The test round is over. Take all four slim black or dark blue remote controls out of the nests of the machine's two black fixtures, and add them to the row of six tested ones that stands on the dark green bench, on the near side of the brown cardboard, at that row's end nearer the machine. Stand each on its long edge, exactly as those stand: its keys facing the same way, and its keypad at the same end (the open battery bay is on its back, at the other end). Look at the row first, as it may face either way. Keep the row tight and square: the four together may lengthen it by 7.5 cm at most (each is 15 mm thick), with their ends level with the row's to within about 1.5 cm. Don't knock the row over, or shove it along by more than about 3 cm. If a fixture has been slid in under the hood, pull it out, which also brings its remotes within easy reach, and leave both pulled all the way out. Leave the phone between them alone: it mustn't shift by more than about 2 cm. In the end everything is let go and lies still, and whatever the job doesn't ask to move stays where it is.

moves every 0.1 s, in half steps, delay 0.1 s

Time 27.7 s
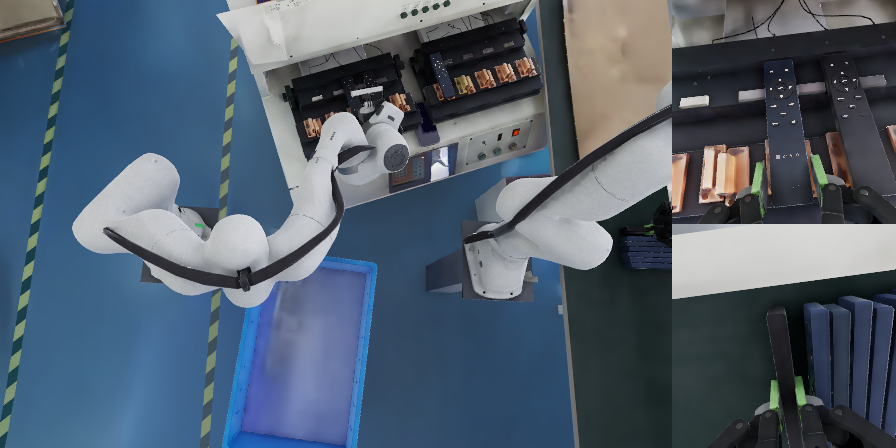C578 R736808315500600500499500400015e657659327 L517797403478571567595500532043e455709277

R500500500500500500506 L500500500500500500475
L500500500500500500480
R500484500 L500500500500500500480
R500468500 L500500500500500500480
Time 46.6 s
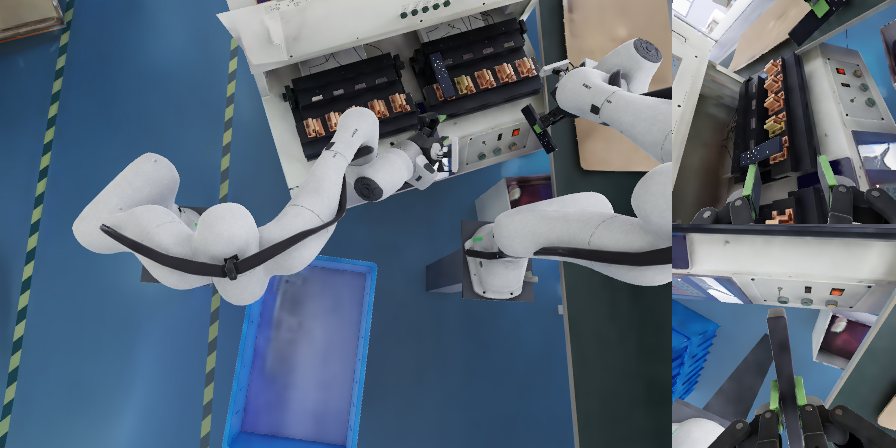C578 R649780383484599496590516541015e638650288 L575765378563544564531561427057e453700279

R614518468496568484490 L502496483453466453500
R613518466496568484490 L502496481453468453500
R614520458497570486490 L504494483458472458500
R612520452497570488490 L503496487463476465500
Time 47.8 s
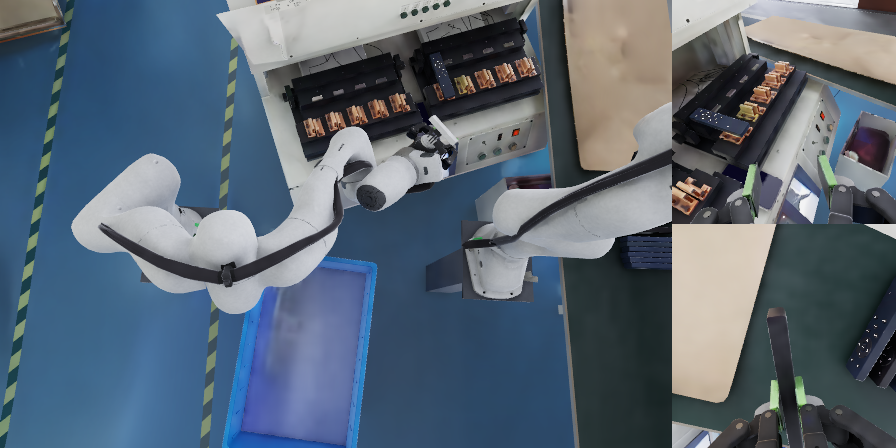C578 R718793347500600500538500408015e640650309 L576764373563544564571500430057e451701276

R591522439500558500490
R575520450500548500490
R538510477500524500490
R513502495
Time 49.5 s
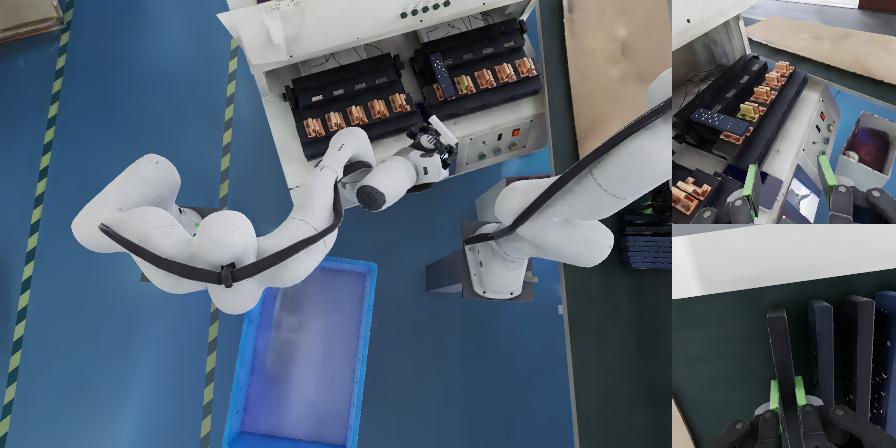C578 R736807332500600500499500400015e654660331 L576764373563544564571500430057e451701276

R502508500
R502504502
R502502502500500500514
R502502502500500500506
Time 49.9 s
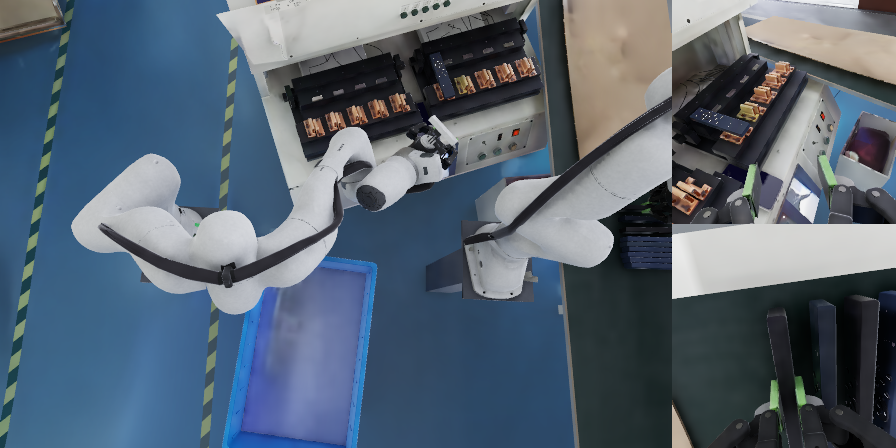C578 R736808332500600500499500400015e655660331 L576764373563544564571500430057e451701276

R502502500500500500506
hold
hold
hold
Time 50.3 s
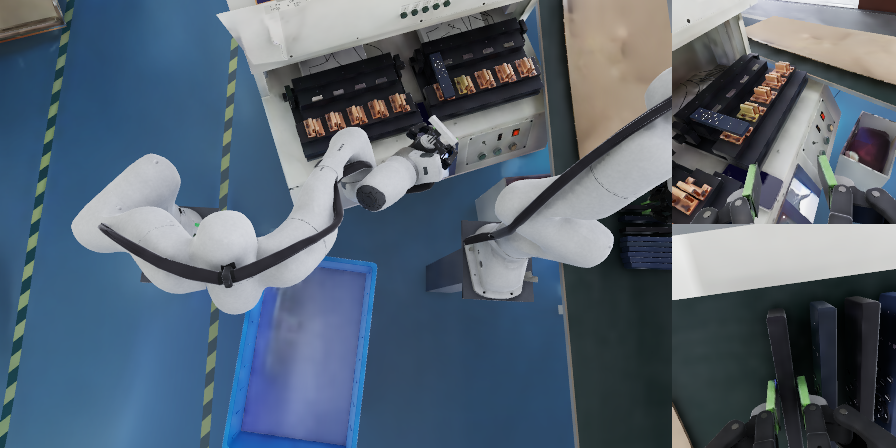C578 R736809332500600500499500400021e654660331 L576764373563544564571500430057e451701276

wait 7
R500484500
R500466500
R496444501
R494438499
R450452532500482498500
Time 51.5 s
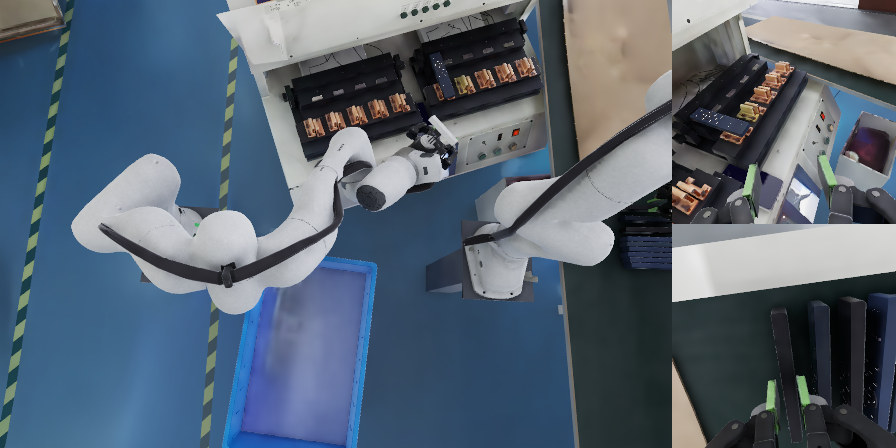C578 R737801332500600501499501400021e650657326 L576764373563544564571500430057e451701276

R409468568502464498500
R381478592505458497500
R394476577505458495500
R401474571505460495500
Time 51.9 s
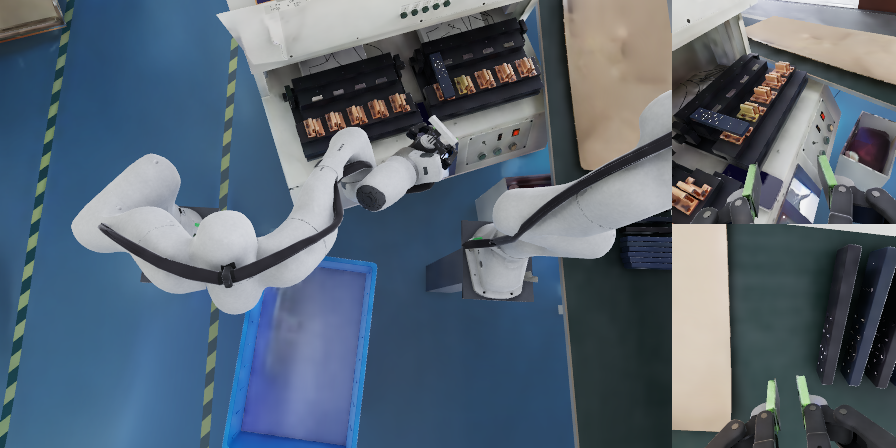C578 R717794348501600503529502404021e640650309 L576764373563544564571500430057e451701276

R393474581505460497500
R391478582503458497500
R394478577503458497500
R392480576505460497500
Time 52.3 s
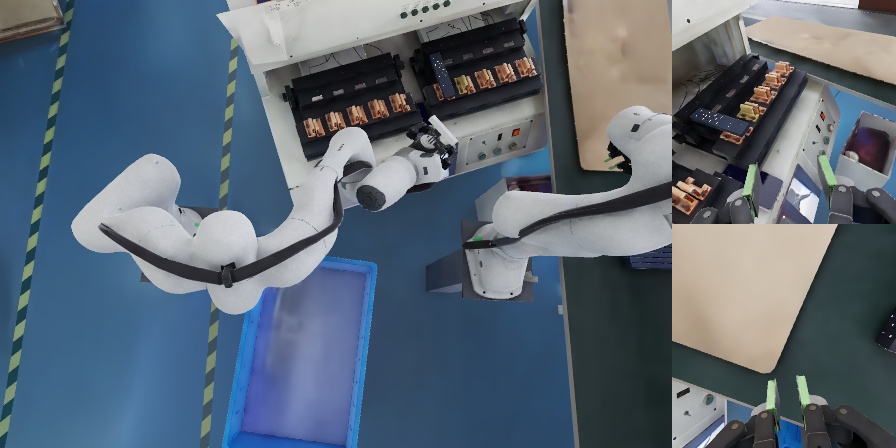C578 R698789363502600506554504416021e634648296 L576764373563544564571500430057e451701276

R390482574505460497500
R389486572503460497500
R387490573503460497500
R384492569505462497531
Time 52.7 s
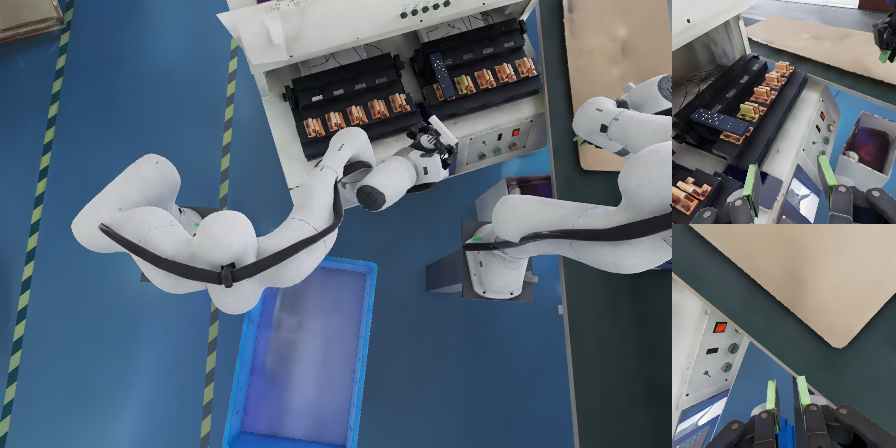C578 R675786379502599510577505437021e631649292 L576764373563544564571500430057e451701276

R384494567506462499531
R381496564506462499528
R384498565504462499518
R383502563503462497508
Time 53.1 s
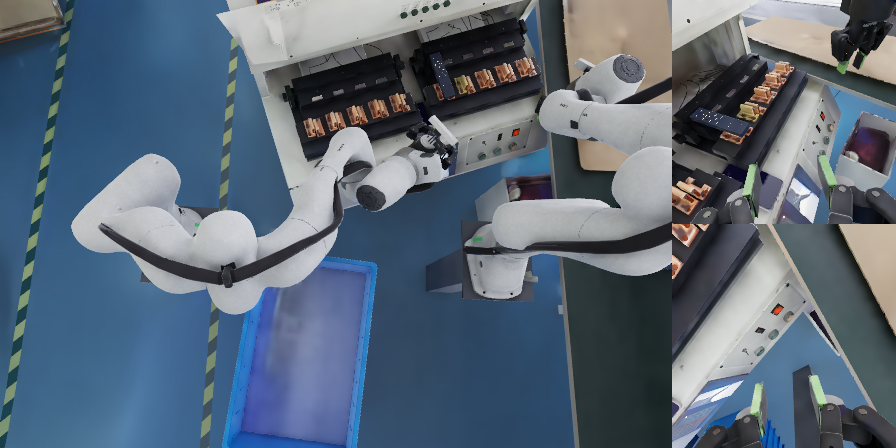C578 R651784393501599514592505462048e631648295 L576764373563544564571500430057e451701276

R383504563503462497500
R381504562505464497500
R382506559503464497500
R382508557503464497500
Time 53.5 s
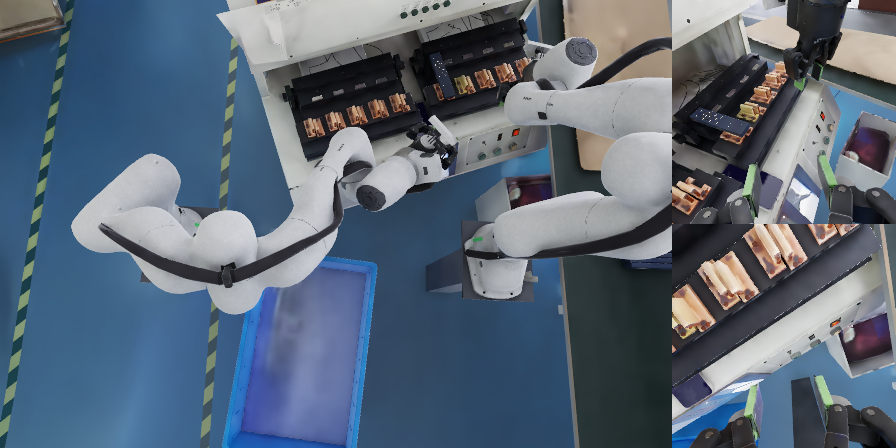C578 R623785407498598517600503494053e627648307 L576764373563544564571500430057e451701276

R382508559504464499500
R382506559504464499500
R384506559503464497500
R401504551503470497500
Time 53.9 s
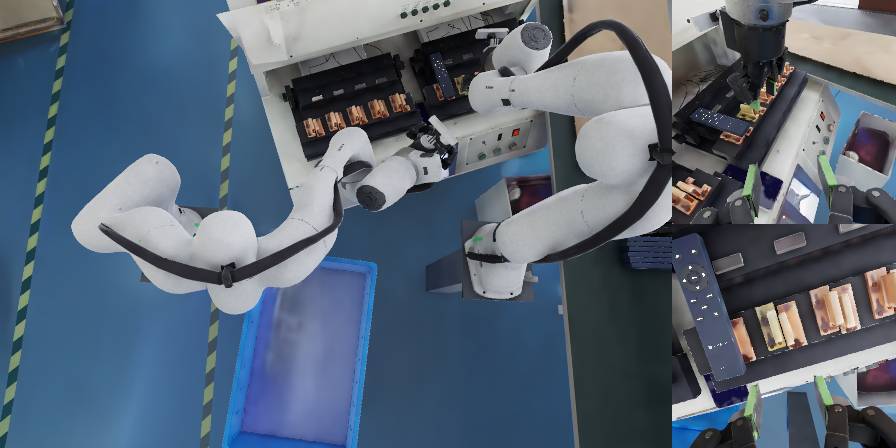C578 R598786420495598519598501521053e619649320 L576764373563544564571500430057e451701276

R417506541502476500500
R460502521502486500500
R487500507
R505498497
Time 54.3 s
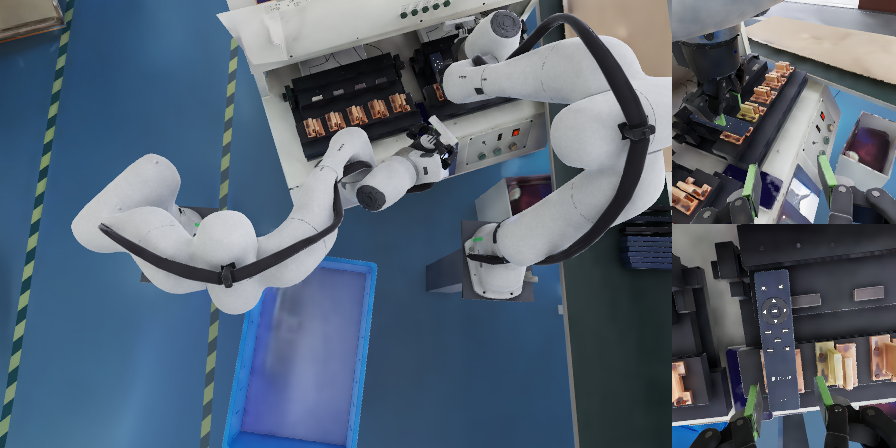C578 R587787425494598520595500532053e613651326 L576764373563544564571500430057e451701276

R503496497
hold
hold
hold
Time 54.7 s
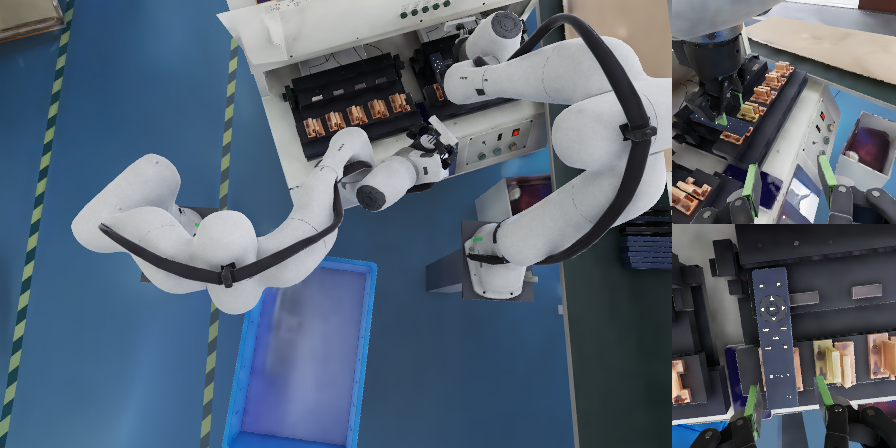C578 R587787425494598520595500532053e614651326 L576764373563544564571500430057e451701276

hold
hold
R495514505
R488528511
R483542516
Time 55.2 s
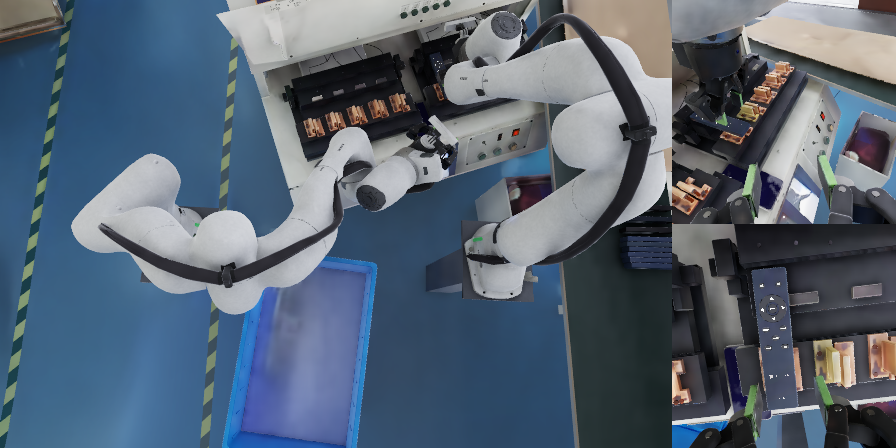C578 R587788425494598520595499532053e613651327 L576764373563544564571500430057e451701276

R482546519
R489534515
R494526512
R499510506498500500491
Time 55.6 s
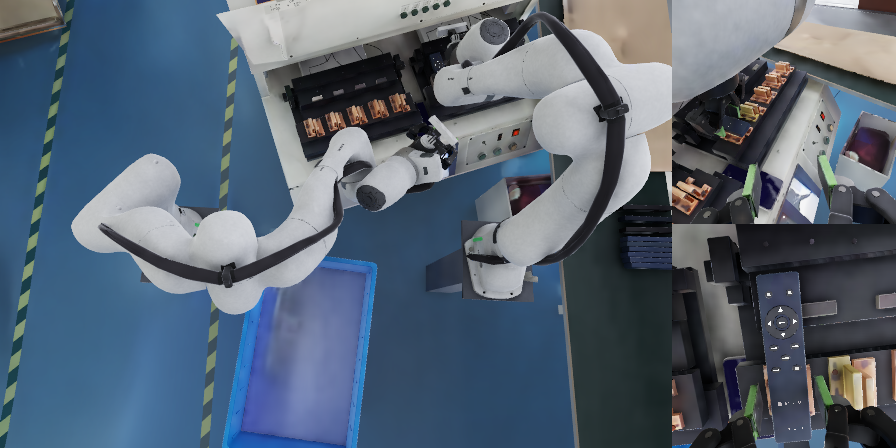C578 R584797428494598520595499532053e608655334 L576764373563544564571500430057e451701276

R499504504498500500491
R498500502500500502495
hold
hold
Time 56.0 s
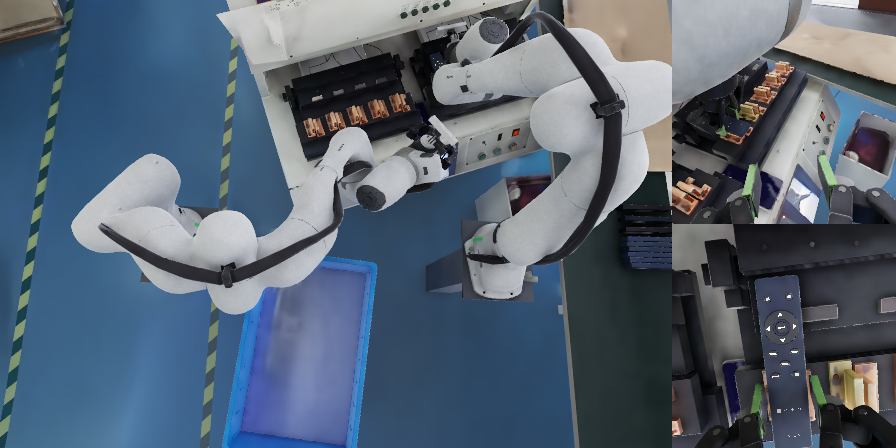C578 R584797428494598520595500532044e608655335 L576764373563544564571500430057e451701276

hold
hold
hold
hold
hold
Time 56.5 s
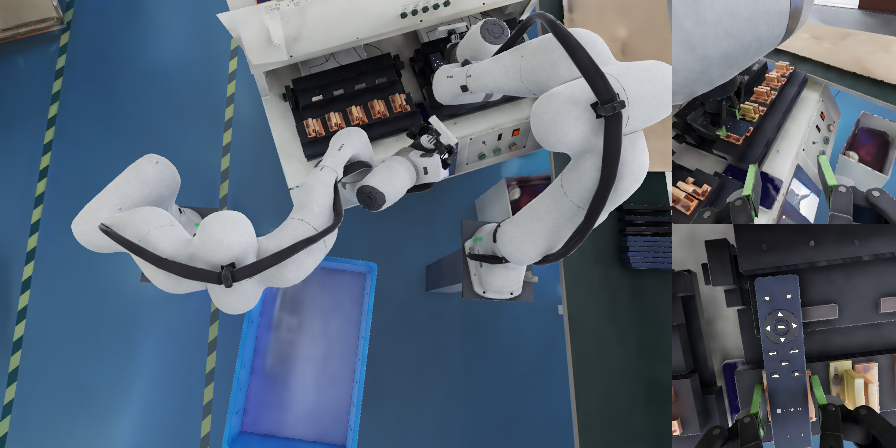C578 R584797428493598520595500532044e608655335 L576764373563544564571500430057e451701276

R500500500500500500471
R500500500500500500471
R500500500500500498474
R500500500500500498480
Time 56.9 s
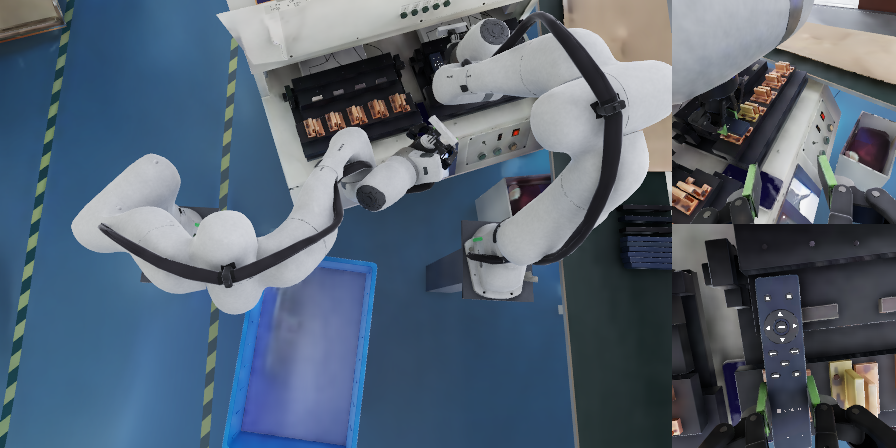C578 R584797428493598520595500532035e608655335 L576764373563544564571500430057e451701276

R500502500500500500480
R500502500500500500480
hold
hold
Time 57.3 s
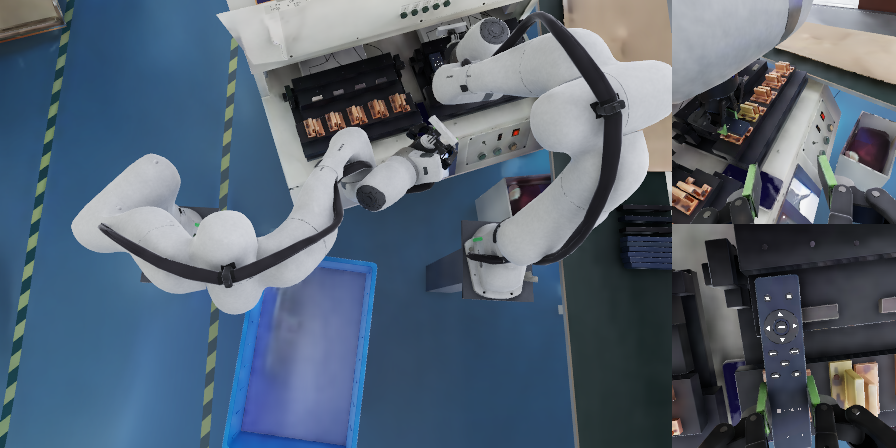C578 R584797428494598520595500532035e608655335 L576764373563544564571500430057e451701276

hold
hold
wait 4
R500482500
R500464500
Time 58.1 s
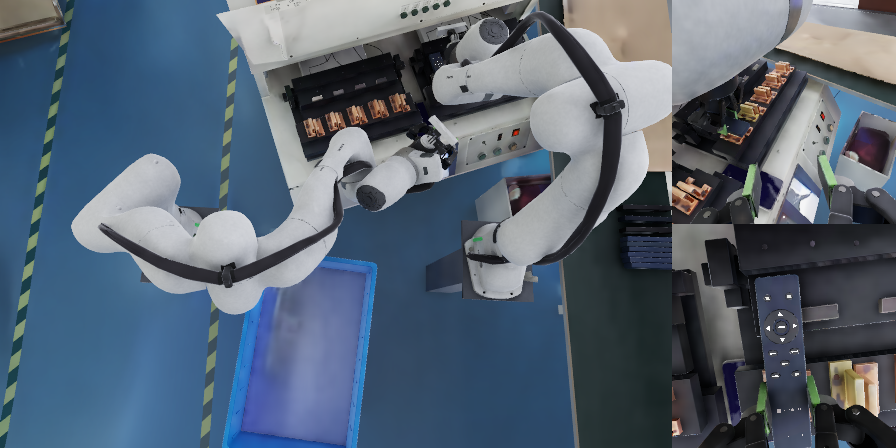C578 R584797428494598520595499532035e609654333 L576764373563544564571500430057e451701276

R507428470483506496490
R516404437466512493490
R514416419465534498490
R507450421474552502490
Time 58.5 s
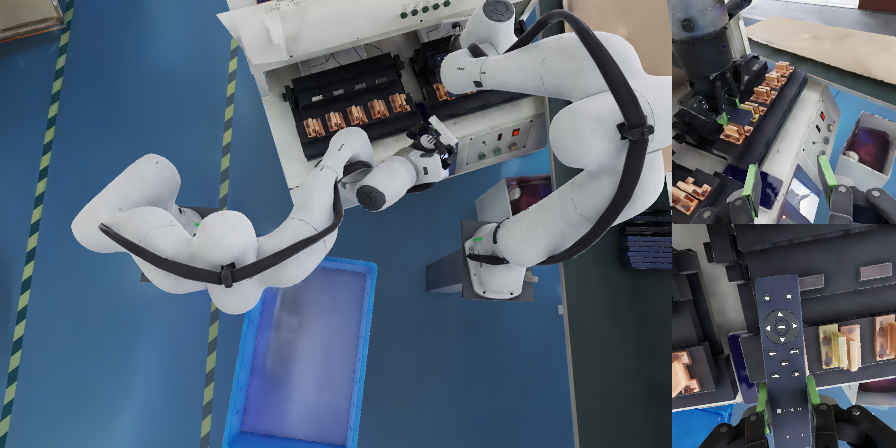C578 R586781419497600502598502519035e615651324 L576764373563544564571500430057e451701276

R502486418480558502490
R496480421484558504490
R496470421485558505490
R500474418483558506490
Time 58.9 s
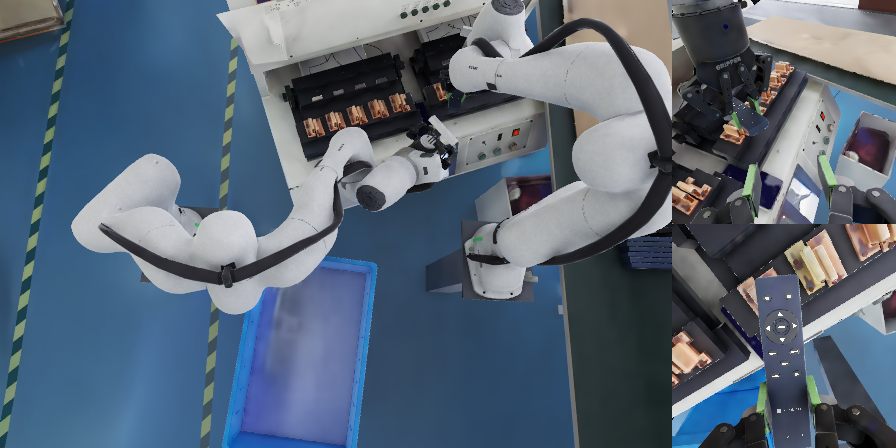C578 R586779404495600492598503480035e620648315 L576764373563544564571500430057e451701276

R501480422483558506490
R499478422485558505490
R499480431489550505490
R499480441491540504490
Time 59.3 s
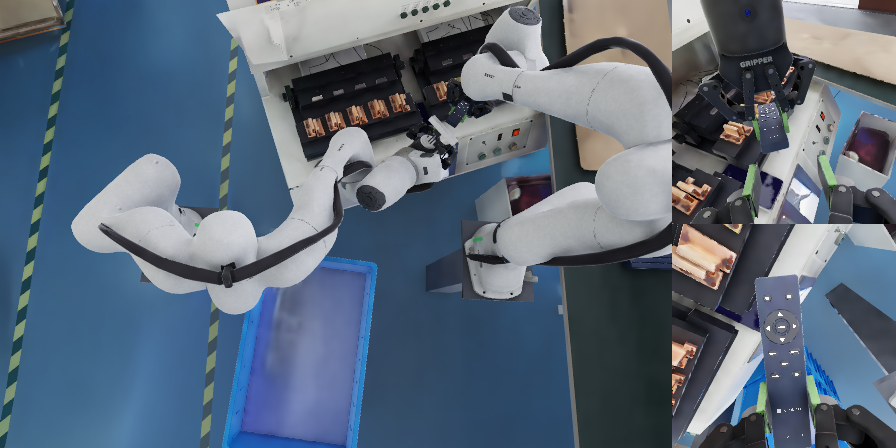C578 R587775387486598484577501437035e627647303 L576764373563544564571500430057e451701276

R499488469494520501490
R500494490
R498496500
hold
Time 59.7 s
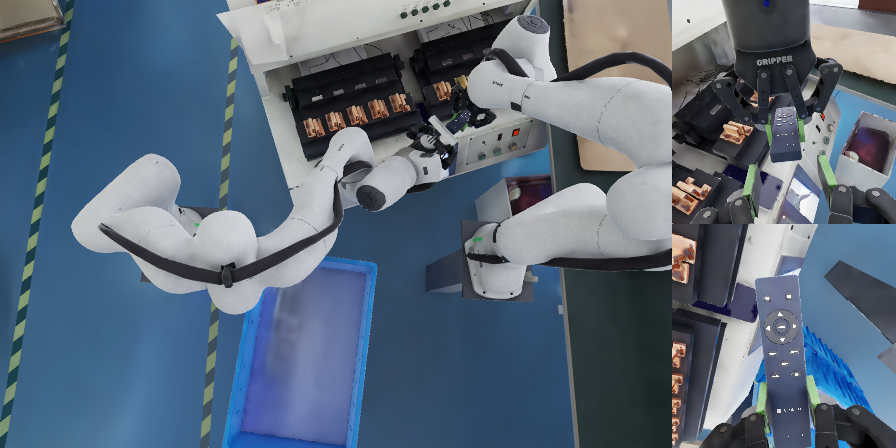C578 R586774383484597482571499430035e629648297 L576764373563544564571500430057e451701276

R500494500
R500496500
R500496498
hold
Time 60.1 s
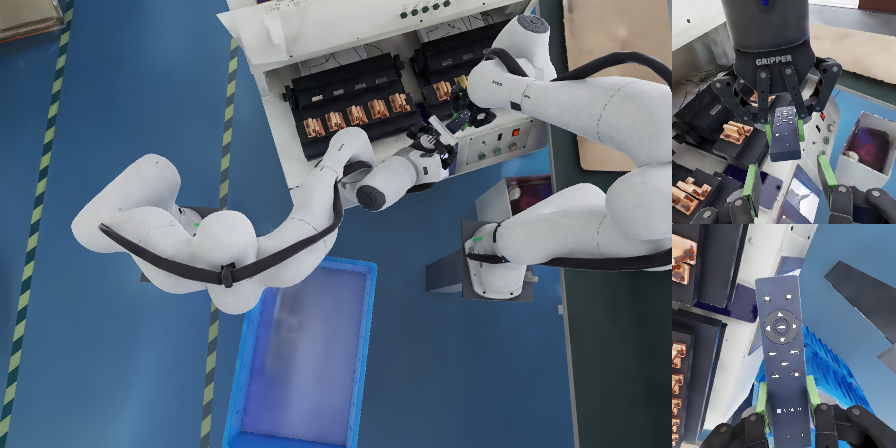C578 R586774383484597483572499430035e629648297 L576764373563544564571500430057e451701276

hold
hold
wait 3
L510506508
L519512518
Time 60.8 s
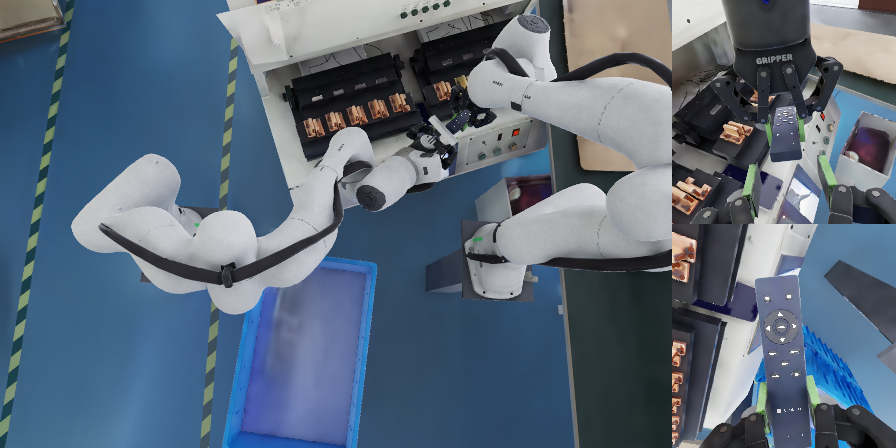C578 R586773383484597482572500430035e629648297 L576764373563544564571500430057e452701276

L529520528
L534522531
L533520527
L530518522
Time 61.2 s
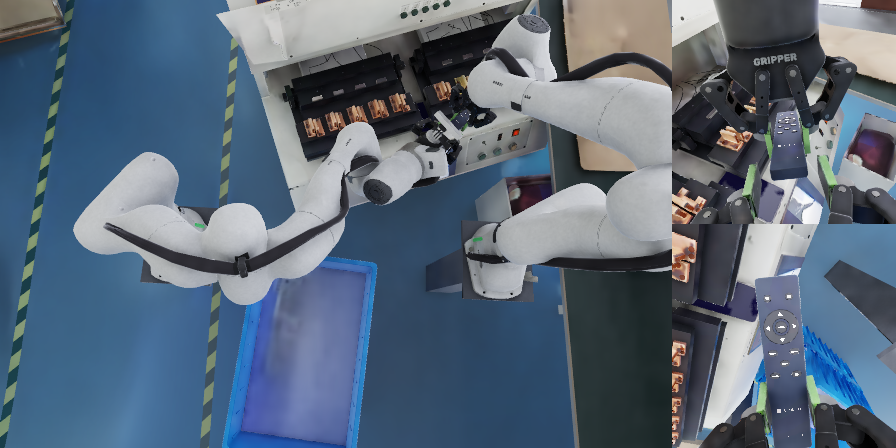C578 R586773383483597483572500430035e629648297 L582768379563544564571501430057e456705281

L517510511498500500460
L507504503498500500460
L500498498498500500463
L500498498498500500473
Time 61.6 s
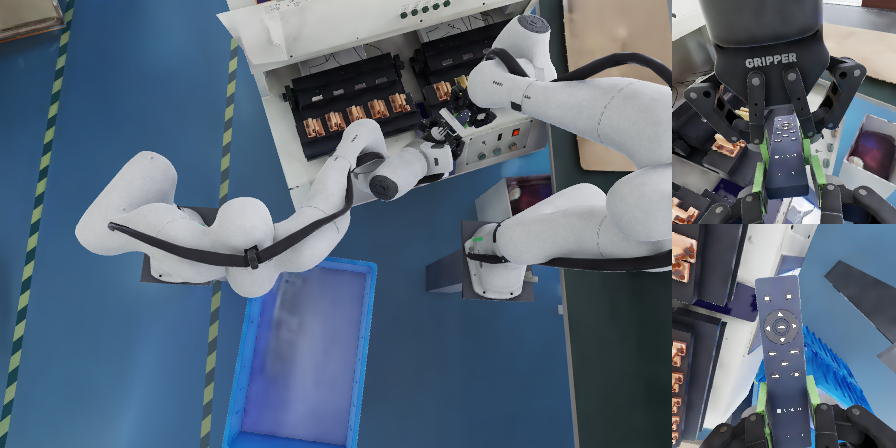C578 R586773383483597482572500430035e629648297 L584769381563544564571500430039e458707284

L502498498500500500480
L502498498500500500480
R500500502500500500521 L502498498500500500480
R500500502500500500521
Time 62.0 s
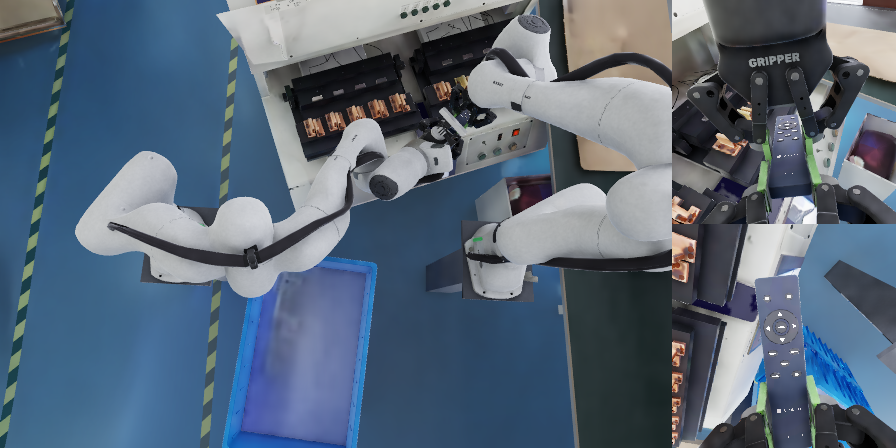C578 R586773383483597482572500430035e629648297 L583769381562544564572501430036e457707284

R500500502500502500521
R500500500500500500512
L497502505
hold
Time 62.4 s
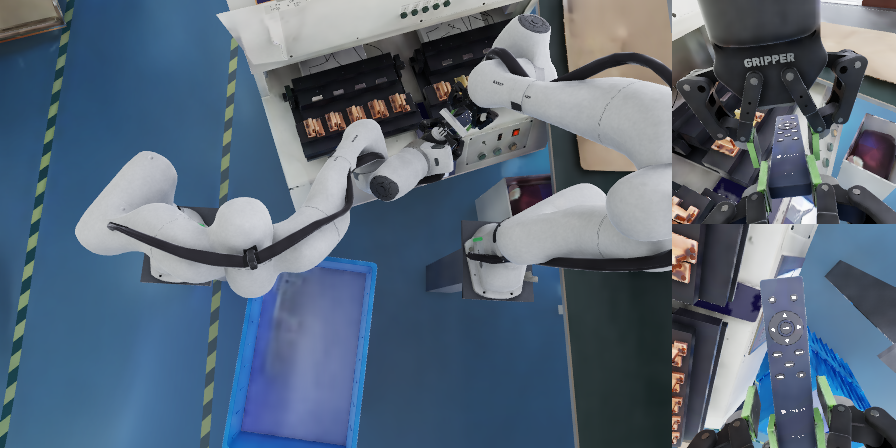C578 R586773383483597483571500430056e629648297 L584769380562544564572500430036e457707284

hold
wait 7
R510502508490500508500 L500500500517514519490
R518504516481500517500 L500500500535526537490
R525506527479500523500 L500496502548534549490
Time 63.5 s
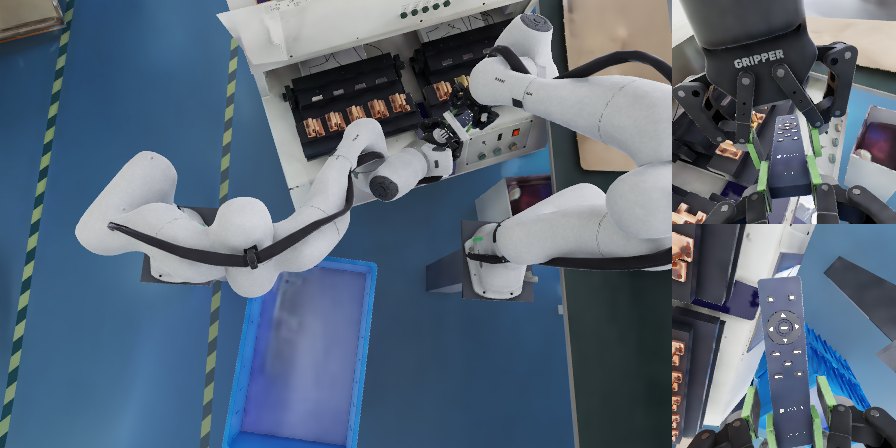C578 R588774384478595477571499430056e629648301 L584770380563544564563519425036e458707285

R519504529480500521500 L498494500556538557490
R507500513489500513500 L498498498559542561490
R502498508 L496496501559542562490
R496498499 L498496500559540561490
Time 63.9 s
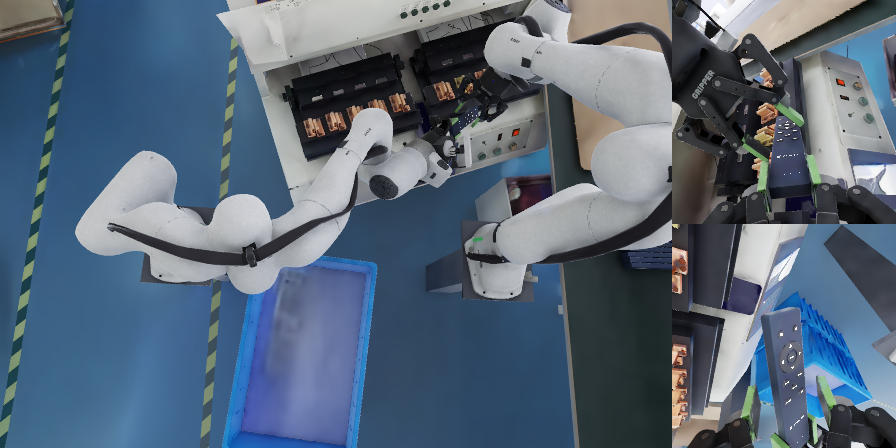C578 R591775388469590468571500430056e626648310 L584770380563544564518572433036e458705286

L500496500558540559490
L500498500551534552490
L500498502543530544490
R500498500500500500460 L500496502524516523490
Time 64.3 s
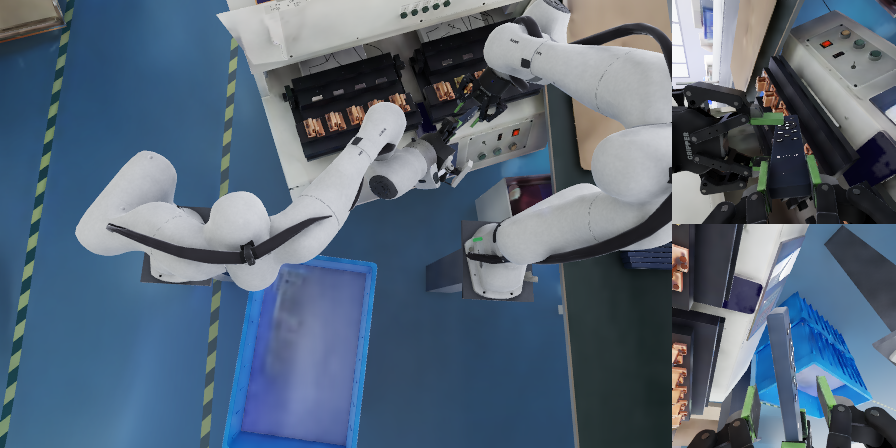C578 R591775388469590469571500430056e626648310 L583770381563544564471590466036e457704287

R500498500500500500460 L500496500505504505490
R500500500500500500460
R500500500500500500460
R500500500500500500468
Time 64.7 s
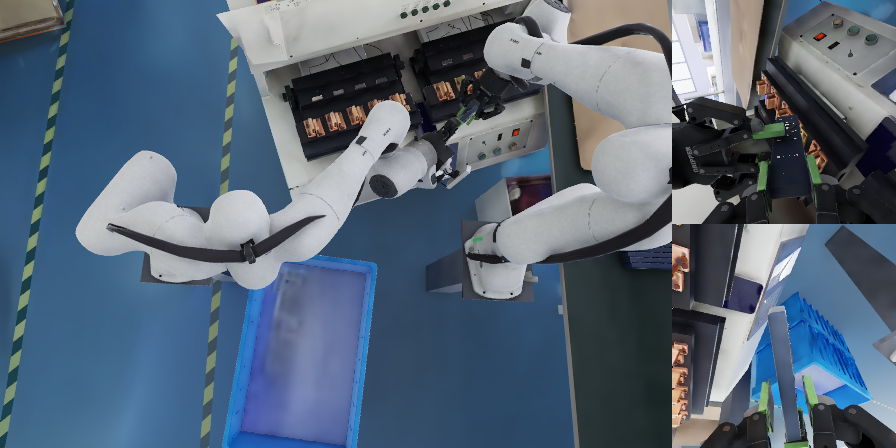C578 R591774388469590469571500430022e626648310 L584770381563544564469590469036e458704287

R500500500500500500478
R500500500500500500485
R500500500500500500485
R500500500500500500485 L500498500500500500521
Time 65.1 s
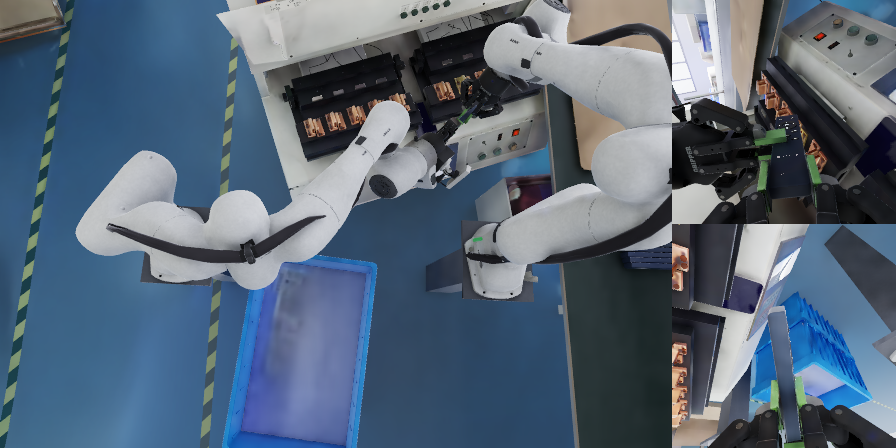C578 R591774388469590469571500430015e626648310 L583770381563544564469590469036e458704287

L500498500500500500521
L500498500500500500521
L500500500500500500512
R535504490500494500490 L487494489
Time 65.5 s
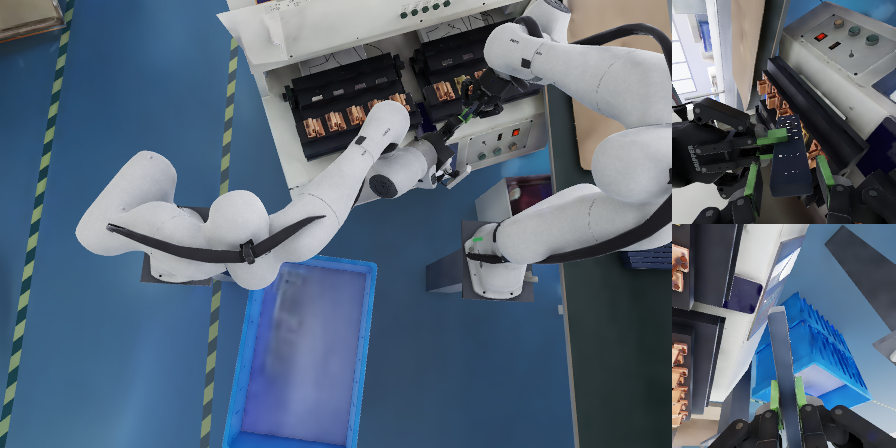C578 R591774388469590469571500430015e626648309 L583769381563544564469590469055e457703286

R572508482502488502490 L476486477
R619496475509466504490 L463474463
R636482475513444505490 L458470458
R644476476513436505490 L474482475
